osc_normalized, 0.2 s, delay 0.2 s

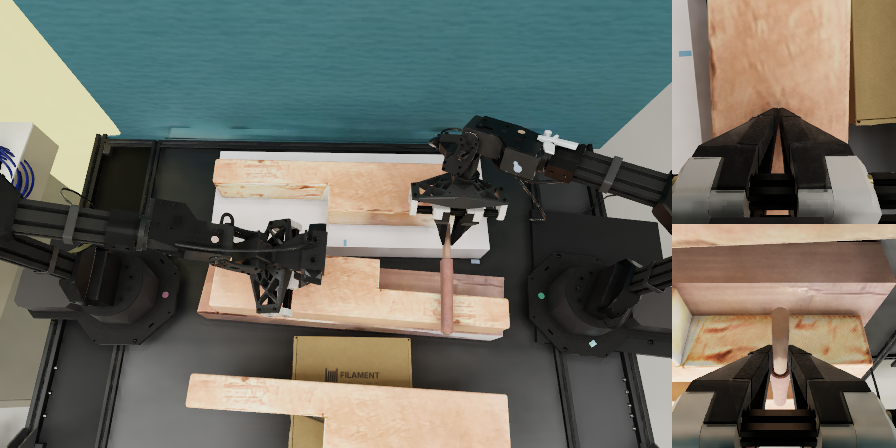R 78 -158 179, -47 0 -88, -5 -100 2, 10. L 0 86 160, -3 -49 -87, -100 5 1, 0. Camera -182 29 915, 35 1 -94, 2 -100 0

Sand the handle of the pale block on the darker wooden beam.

[0.009, 0.183, 0.002, -0.001, -0.005, 0.000, 1.00, 0.000, 0.000, 0.002, 0.000, 0.001, -0.009, 1.00]
